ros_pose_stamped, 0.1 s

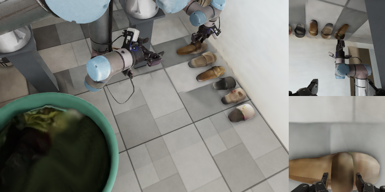R -24 -690 60, 3 1 -100, -1 -100 -1, 54. L -199 -259 380, 33 -89 -32, 94 33 4, 87. Camera -667 33 1003, 38 -23 -90, -38 -92 7
right_pose: {position: {x: -0.0237, y: -0.6903, z: 0.0602}, orientation: {x: -1.000, y: 0.006, z: -0.014, w: 0.007}}
right_gripper: {position: 0.0537}
left_pose: {position: {x: -0.1988, y: -0.2591, z: 0.3795}, orientation: {x: 0.480, y: 0.656, z: -0.321, w: 0.485}}
left_gripper: {position: 0.0870}

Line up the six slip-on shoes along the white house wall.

right_pose: {position: {x: -0.0237, y: -0.6909, z: 0.0618}, orientation: {x: -1.000, y: 0.006, z: -0.013, w: 0.006}}
right_gripper: {position: 0.0568}
left_pose: {position: {x: -0.1986, y: -0.2591, z: 0.3788}, orientation: {x: 0.480, y: 0.656, z: -0.321, w: 0.485}}
left_gripper: {position: 0.0876}
